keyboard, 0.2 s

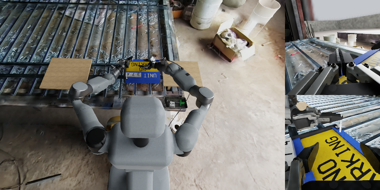R 17 1023 937, -80 35 49, 53 0 85, 80. L -65 1011 992, 62 -4 78, 79 -1 -62, 2. Camera 1206, 2 86 51, 100 -3 0

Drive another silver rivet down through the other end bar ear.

L> a12 w5 x2
